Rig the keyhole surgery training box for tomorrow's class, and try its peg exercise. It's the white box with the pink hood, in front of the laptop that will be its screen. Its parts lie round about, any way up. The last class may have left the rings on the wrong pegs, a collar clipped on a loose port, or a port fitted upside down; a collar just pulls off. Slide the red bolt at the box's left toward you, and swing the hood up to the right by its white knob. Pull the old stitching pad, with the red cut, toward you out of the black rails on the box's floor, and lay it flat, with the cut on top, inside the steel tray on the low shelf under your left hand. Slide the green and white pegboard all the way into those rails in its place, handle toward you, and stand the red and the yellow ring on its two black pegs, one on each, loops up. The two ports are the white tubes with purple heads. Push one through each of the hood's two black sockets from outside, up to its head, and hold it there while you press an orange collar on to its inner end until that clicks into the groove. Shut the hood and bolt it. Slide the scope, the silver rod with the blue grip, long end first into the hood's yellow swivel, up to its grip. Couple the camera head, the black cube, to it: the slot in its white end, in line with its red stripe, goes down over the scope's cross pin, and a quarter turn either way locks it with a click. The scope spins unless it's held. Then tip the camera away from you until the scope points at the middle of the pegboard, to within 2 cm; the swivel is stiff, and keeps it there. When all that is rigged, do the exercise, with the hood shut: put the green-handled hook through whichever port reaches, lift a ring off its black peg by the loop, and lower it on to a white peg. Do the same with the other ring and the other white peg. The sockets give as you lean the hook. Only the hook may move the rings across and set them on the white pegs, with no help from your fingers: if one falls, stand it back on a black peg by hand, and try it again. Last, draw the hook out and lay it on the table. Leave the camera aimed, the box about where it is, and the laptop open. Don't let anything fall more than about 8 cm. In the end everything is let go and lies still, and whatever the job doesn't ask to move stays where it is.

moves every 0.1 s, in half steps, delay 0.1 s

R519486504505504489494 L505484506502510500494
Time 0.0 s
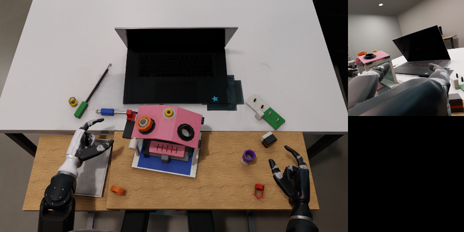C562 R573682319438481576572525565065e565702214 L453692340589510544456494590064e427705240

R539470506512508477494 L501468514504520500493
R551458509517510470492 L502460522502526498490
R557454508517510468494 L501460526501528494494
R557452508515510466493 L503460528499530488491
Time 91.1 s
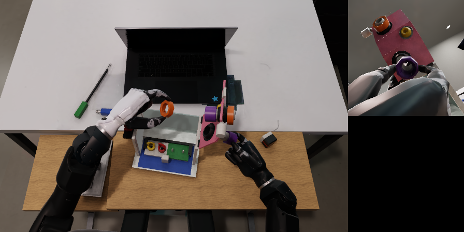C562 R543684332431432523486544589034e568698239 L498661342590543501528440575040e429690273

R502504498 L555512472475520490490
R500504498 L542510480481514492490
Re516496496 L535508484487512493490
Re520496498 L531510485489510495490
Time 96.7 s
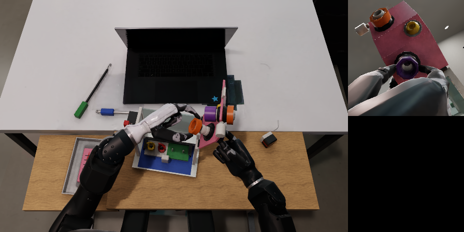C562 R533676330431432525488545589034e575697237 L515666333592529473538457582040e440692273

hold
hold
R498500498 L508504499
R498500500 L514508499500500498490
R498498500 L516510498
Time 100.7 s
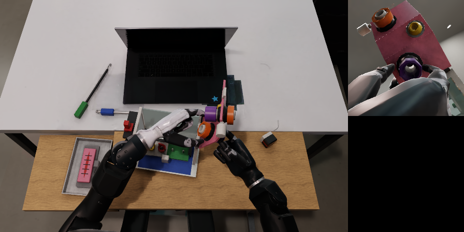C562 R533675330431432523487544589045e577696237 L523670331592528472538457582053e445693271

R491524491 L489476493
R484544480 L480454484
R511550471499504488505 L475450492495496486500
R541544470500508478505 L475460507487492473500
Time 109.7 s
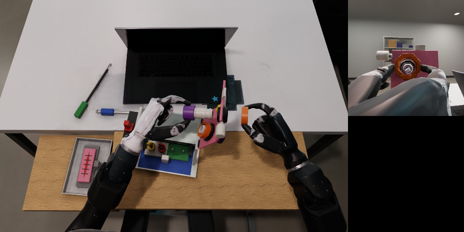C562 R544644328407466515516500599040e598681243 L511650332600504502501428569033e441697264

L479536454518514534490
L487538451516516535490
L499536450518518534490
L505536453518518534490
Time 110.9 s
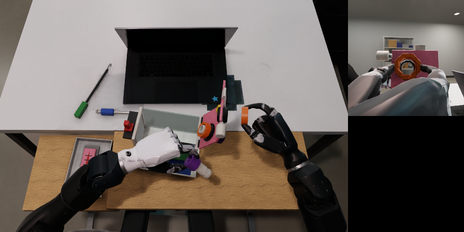C562 R544644328407466515516500599040e598681243 L514671309572568487568434531033e422688272

L524534477522512534490
L524532475521514532490
L522532480521514532490
L522534482521512532490
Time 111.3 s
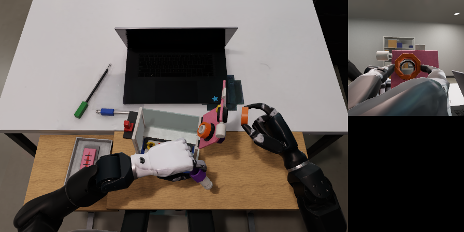C562 R544644328407466515516500599040e598681243 L518678304553585492585449516033e423683279

L525532485523512532490
L525534487523512532490e524464542
L523534494523510532490e526462542
L520538498524508534490
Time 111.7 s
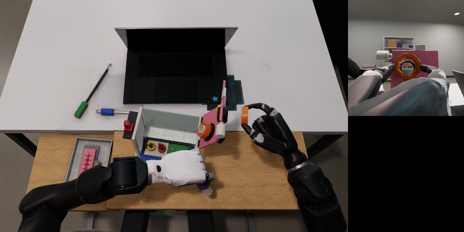C562 R544644328407466515516500599040e598681243 L521685302535594501594465504033e426679284

L519538504522506534490
L517534504519504530490
L513522507516502520490
L509518507511500513490
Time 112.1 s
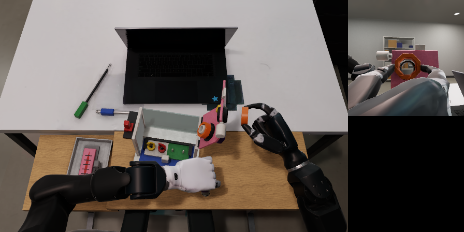C562 R544644328407466515516500599040e598681243 L524692302515598513599486497033e432674289

L505518512509498511490
L503518512507498509490
L505514510507498507490
L505514510507498509490
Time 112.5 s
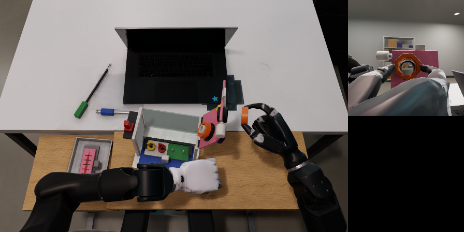C562 R544644328407466515516500599040e598681243 L525695304508598519600493497033e435673290

L505514510507498509490
L505512510507498507490
L503508508507498505490
L500506504
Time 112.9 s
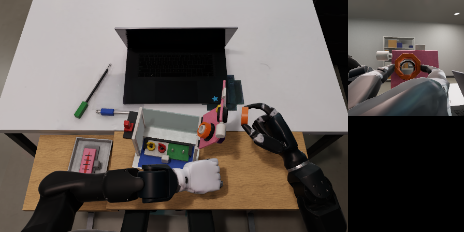C562 R544644328407466515516500599040e598681243 L525698305502597523600498497033e437673291

hold
hold
hold
hold
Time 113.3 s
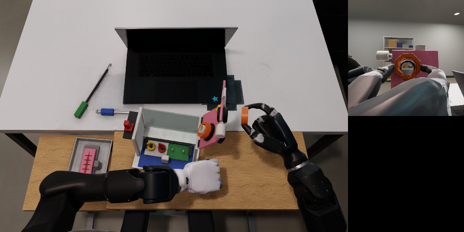C562 R544644328407466515516500599040e598681243 L525698305502597524600499498033e437673291

hold
hold
L502508500
L500514500
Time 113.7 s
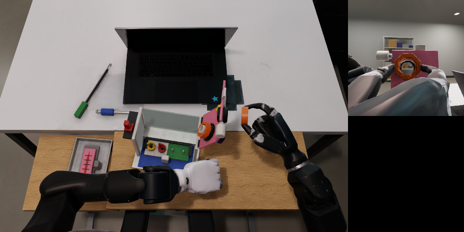C562 R544644328407466515516500599040e598681243 L525698306501597525600499498033e437673291

L500518498
L500518498
L500518498
L500516498502500500490
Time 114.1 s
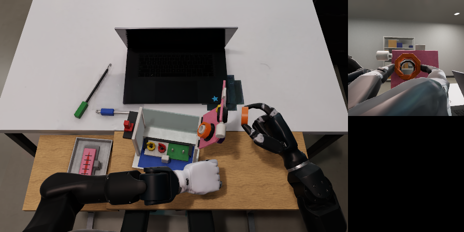C562 R544644328407466515516500599040e598681243 L525701306500597525600500499033e437674290

L500514496
L502508496
L502502496
hold
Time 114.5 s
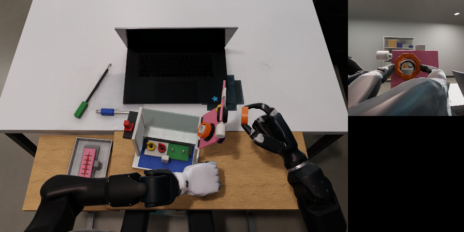C562 R544644328407466515516500599040e598681243 L525703306500597526600500499033e437675289

hold
L502500500500502498524
L502500500500502498524
L500500500500500500519
L500502500500500500505
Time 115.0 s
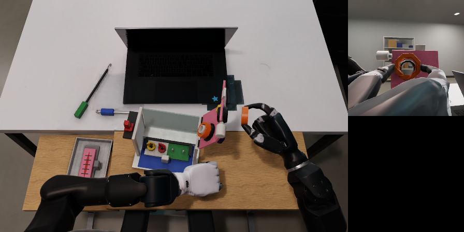C562 R544644328407466515516500599040e598681243 L525703306501597526600499498045e437676289

hold
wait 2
R495508472505492491490 L498480496
R488516443510484483490 L497462490
R488522439508484481490 L499456488
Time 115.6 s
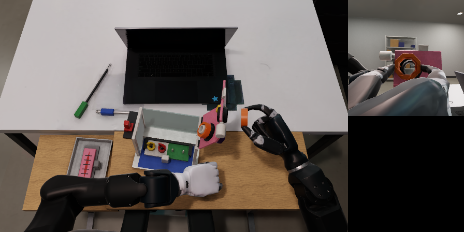C562 R543644324405469509511495599040e599681241 L525701304500597525600500498045e436675289

R486528441508484479490 L476456498495496492505
R482530438508482475490 L446460507491492487505
R482526446506484479490 L439466514491488487500
R479528452506486479490 L433484511489488491500
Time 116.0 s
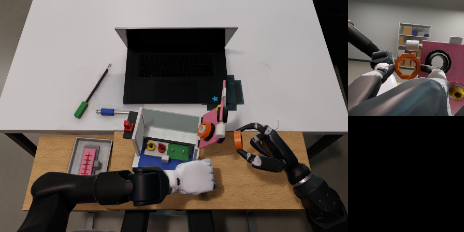C562 R539649313402482497498489599040e604678236 L517694305505598522600495502047e430673289

R471532455506484477490 L430492505487488493500
R469534455506482477490 L422498506487486493500
R466536463506484477490 L420500508489486495506
R463540468506486477490 L418502506490486497506
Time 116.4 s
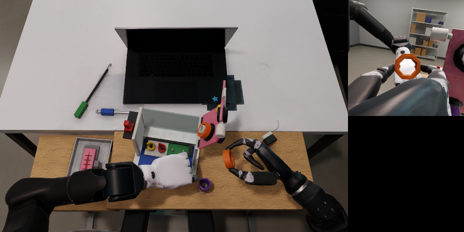C562 R534655306401496487488487598040e606677234 L506693306508599515599491509048e418673286

R459540470504484478490 L420502504490486497500
R455542474504484478490 L420502504490484497500
R454542481506486475490 L420504502492484499500
R454542483504486476490 L422504502492484501500
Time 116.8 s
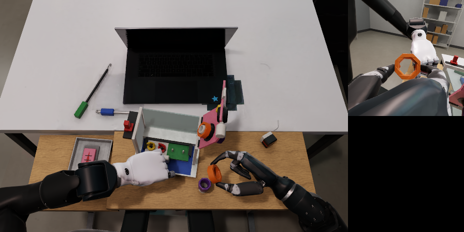C562 R527664300403512478477487596040e606676236 L491693307509599509598490519051e404671279

R450542485504486476490 L422502500492484501500
R449544489506488475490 L420500500492484503500
R449542489506488477490 L420500500494484503500
R451542491506488477490 L422500500494482503500
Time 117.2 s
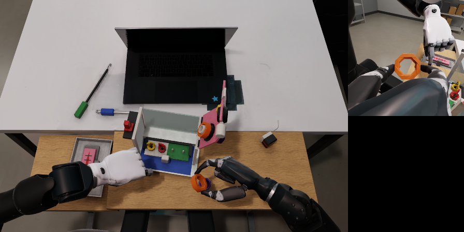C562 R517675298410532471467490594040e604676242 L474694307506600505595492530051e391667271

R451544495506488475490 L421500496494482505500
R451542497506490475490 L421500496495484507500
R452540499506490475490 L421498494495484507500
R452540501508490475490 L421496494497484506500
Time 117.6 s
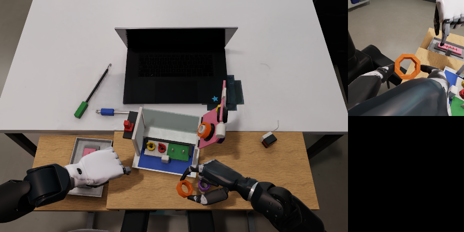C562 R510684297418546468461494592040e600677247 L462694307503600502592496539051e383662264

R452540503510492475490e460510538 L423496494497484508500
R450544505509494473490e452512541 L451498495497490506500
R446548505509494473490 L482498498
R456536504508494479490
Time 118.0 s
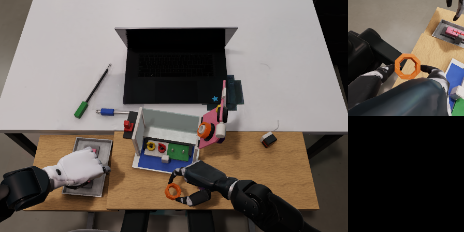C562 R502694298430563468456497590040e593678254 L450693306498600501588502547051e376656258

R456534506510494479490
R461540510512496475490
R461536508510496477490e444518522
R466528505508496483490e446526507
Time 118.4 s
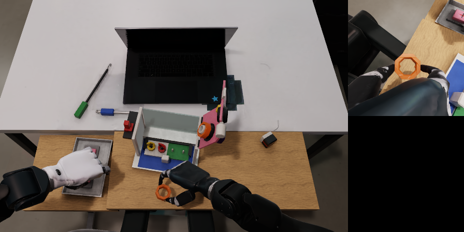C562 R496703299443577471454499589040e585679261 L450693306498600500588502547051e376656258

R468522505507500489490
R476522500503500492490
R482520500503500492490
R486516503503500494490e466528483
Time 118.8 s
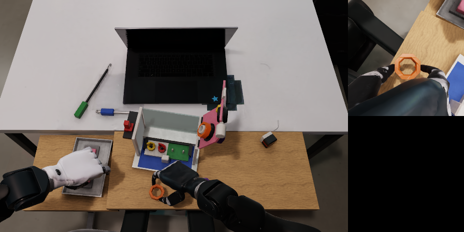C562 R491708301450582474453499588040e578682262 L450693306498600500588501547051e376656258

R486512503503500494490e464532478
R484512498502500498490
R485514495502498498490
R488514501502500496490e472522483 Le502508496
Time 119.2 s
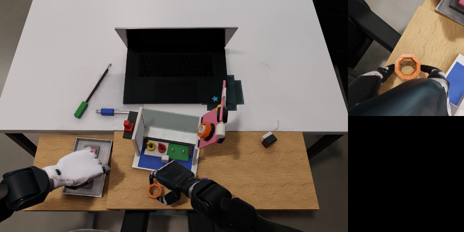C562 R489710302453585477453498588040e573686260 L450693306498600500588501547051e376656258

R492508501e470526477 Le502510496
R489504495
R493502495
hold
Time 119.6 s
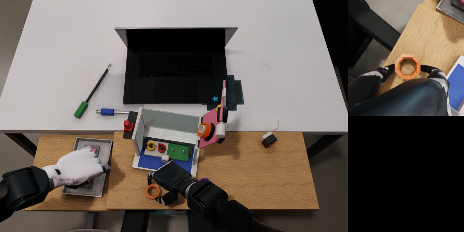C562 R488712302455586477452498588040e570689258 L450693306499600500588500547051e376657257

hold
hold
hold
hold
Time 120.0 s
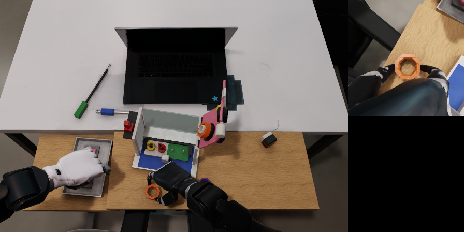C562 R488712302455586477453498588040e569689258 L450693306499600500588501547051e376657257

R500508500
R502514500
R502516500
R500516500500498498490e479522474
R500518500e473524471
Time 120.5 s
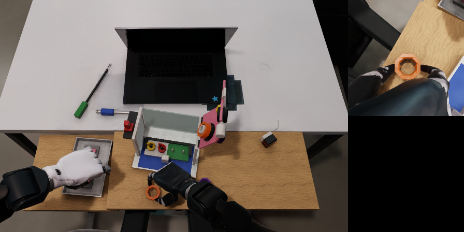C562 R489714302456587477452498588040e569690256 L450693306499600500588501547052e376657257

R496518496
R497514494
R500506498
Re493506493
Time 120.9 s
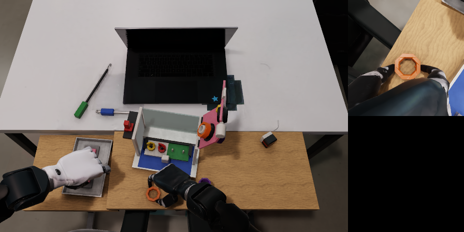C562 R488717301456587476451499587040e566693253 L450693306499600500588501547052e376657257

Re493506493
hold
hold
hold
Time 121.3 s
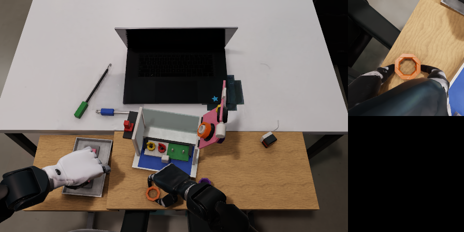C562 R488716301456587477452499588040e565693252 L450693306499600500588501547052e376657257

hold
R500500500500500500517
R500500500500500500517
R500500500500500500515
R500500500500500500505
hold
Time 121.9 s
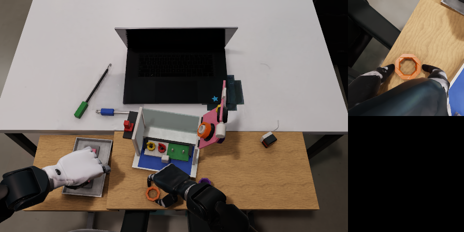C562 R488717301456587477452499588046e565693252 L450693306499600500588501547052e376657257

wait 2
R504478504
R511456505
R512454521506508503500
R512466537511516505500
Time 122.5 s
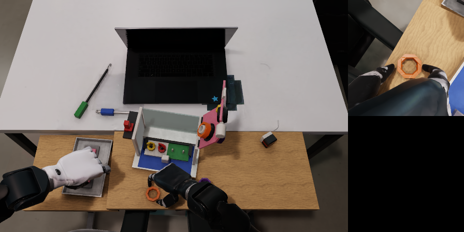C562 R489713301456586476452499588046e565693252 L450693306499600500588501547052e376657257

R514484535511520505500e478516478
R513488531513520505500e470524465
R505488512511518511500 L524516502500502498500
R504488500511516513500 L551532505502504498500
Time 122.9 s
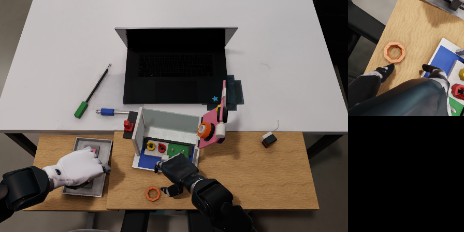C562 R493709309452587491464490593046e563695250 L450693306499600501588500547052e377658258

R508488499511514511500 L565536503502504496500
R514480497513514511500e478524446 L567536503
R518468496516514515500e476524440 L569536503
R515468490514512519500 L566534501498502498500
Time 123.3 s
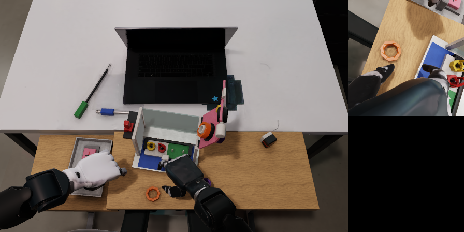C562 R495705310446584504474479594046e561698242 L461700307501600502589499545052e385667262

R531468487510512519500 L568534501
R549466485508512521500 L569534503
R555466484506510521500e519508446 L568534499500498500500
R567480487498506520500e530504457 L564532494
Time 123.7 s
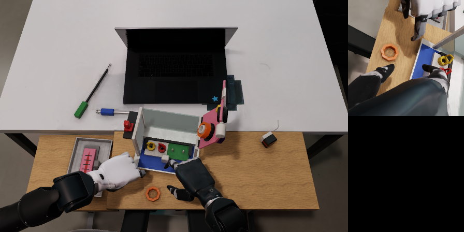C562 R500697308435575514485469594046e561701233 L474706307501600502589498545052e395676267

R571482491490504523500 L559532490498498500500
R576488496490506519500 L551530489496498502500
R578490498486506518505 L531516493
R578492496482504522505 L514504499
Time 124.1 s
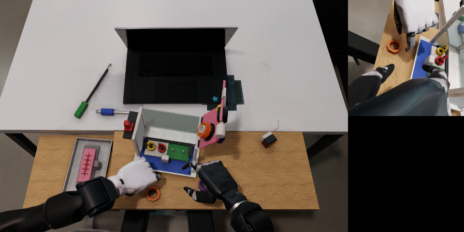C562 R512693306424564511491473596047e568701227 L484712306500600501589500546052e405683268

R564498499485504514500 Le506508495
R558510500485506510500 L498500502e503508494
R550510495481506514500
R548512497481506514500
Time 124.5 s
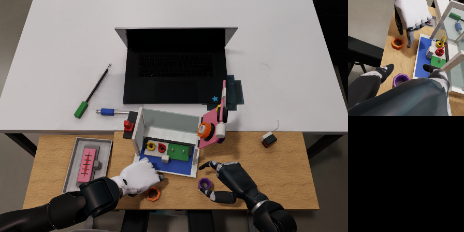C562 R524693305416554506497484599048e575699225 L485712306499600500589500546052e406684269

R532510499489504507500
R518516500490504503500
R510520499490504503500
R510522499490504503500
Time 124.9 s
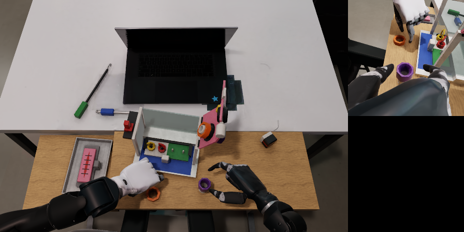C562 R529695305415552505500490599048e577699223 L485712306499600500589500546052e406684268

R508518497490502503500
R508514499492502505500
R508514499492504503500
R508514499492504503500
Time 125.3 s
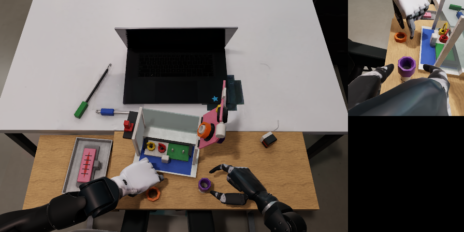C562 R530699305414551503501496600048e577699222 L485712306499600500589500547052e406684268

R506512499494502503500
R504508500
hold
hold
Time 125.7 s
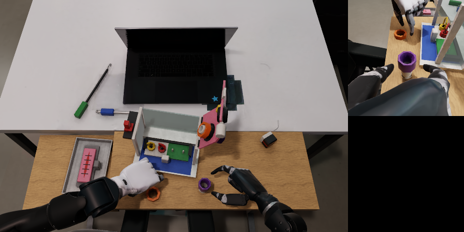C562 R531701305414550503503499600048e577699222 L485712306499600500588500547052e406684268

hold
hold
hold
R488506501 L505506489
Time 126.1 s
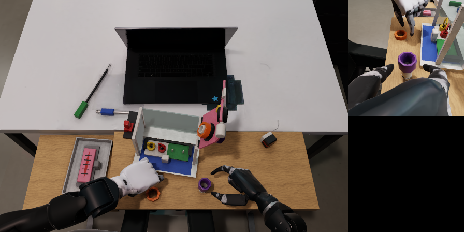C562 R531701305413550503503499600048e576699221 L485712306499600500588500547052e407684268

R476514500 L510514479
R468518499 L515518470
R466518499 L517518468
R474512501 L512512477
